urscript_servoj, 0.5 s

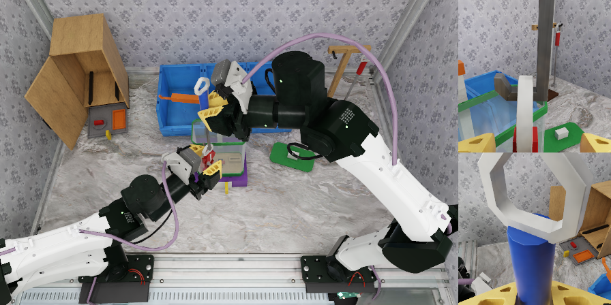R joints 49 80 103 -40 -26 -9, 203 39 471, 23 94 -26, 97 -23 2, 16. L joints -61 49 25 26 -15 0, 205 40 285, 71 -70 2, -70 -71 1, 49. Camera -153 -5 943, 49 0 -87, 0 -100 0
servoj([0.8515, 1.3989, 1.8026, -0.6948, -0.4548, -0.1592]) # right
rq_move(212) # right
servoj([-1.0612, 0.8628, 0.4431, 0.4464, -0.2631, -0.0023]) # left
rq_move(123) # left

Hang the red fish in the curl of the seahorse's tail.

servoj([0.8515, 1.3989, 1.8026, -0.6939, -0.4548, -0.1570]) # right
rq_move(255) # right
servoj([-1.0424, 0.8640, 0.4302, 0.4463, -0.2444, -0.0018]) # left
rq_move(125) # left
